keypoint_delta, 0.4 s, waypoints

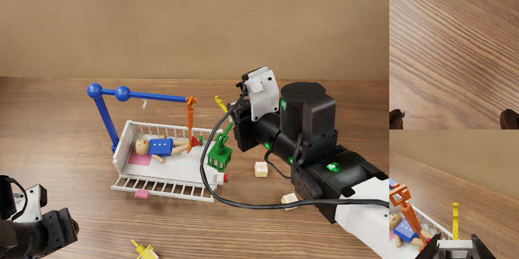R 67 419 373, -45 35 82, 87 0 48, 22. L -304 589 179, 1 93 35, 90 -16 40, 67. Camera 703, -3 80 61, 100 4 0

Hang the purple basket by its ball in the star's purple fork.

R499500500511500505492500494 L441501507505514474502508457
